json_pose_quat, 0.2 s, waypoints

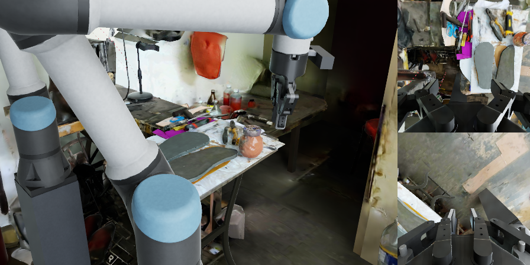R 345 -276 276, 0 9 -100, -62 -78 -6, 26. L 451 297 438, 0 0 -100, 10 -99 0, 85. Camera -329 -755 596, 61 68 -40, 74 -67 0
{"right": {"position": [0.345, -0.276, 0.276], "rotation": [0.040, -0.944, 0.327, 0.016], "gripper": 0.026}, "left": {"position": [0.451, 0.297, 0.438], "rotation": [0.000, -0.999, -0.051, 0.000], "gripper": 0.085}}

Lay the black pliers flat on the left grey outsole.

{"right": {"position": [0.322, -0.305, 0.305], "rotation": [-0.002, -0.932, 0.363, 0.020]}, "left": {"position": [0.451, 0.297, 0.439]}}
